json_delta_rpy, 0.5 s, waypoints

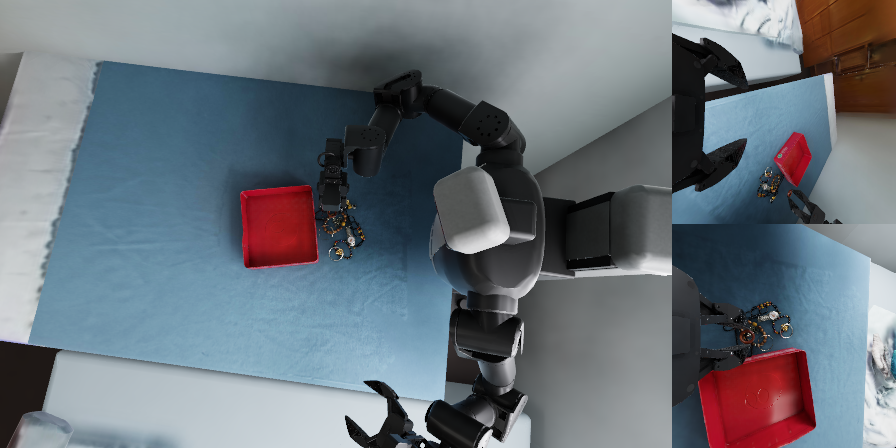R 390 -62 117, -2 40 -92, 100 7 1, 28. L 267 445 233, 74 -32 -60, -38 -93 3, 92. Camera 348 179 1253, 2 -18 -98, -99 -13 0

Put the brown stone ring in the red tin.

{"right": {"position": {"x": 67.9, "y": 23.2, "z": -5.3}, "rotation": {"roll": 0.5, "pitch": 0.4, "yaw": 0.6}, "grip": 0.18}}
